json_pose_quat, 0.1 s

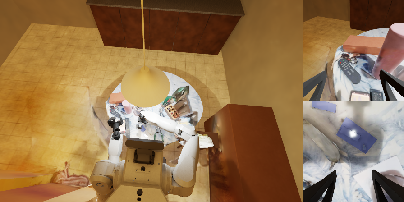R 468 64 94, -4 0 -100, 28 96 -1, 59. L 456 335 211, 88 32 -34, 35 -94 1, 89. Camera 59 -26 1480, 43 2 -90, 8 -100 2
{"right": {"position": [0.468, 0.064, 0.094], "rotation": [0.019, -0.143, -0.990, 0.003], "gripper": 0.059}, "left": {"position": [0.456, 0.335, 0.211], "rotation": [0.099, -0.806, -0.146, -0.565], "gripper": 0.089}}

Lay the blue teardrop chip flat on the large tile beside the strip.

{"done": true}
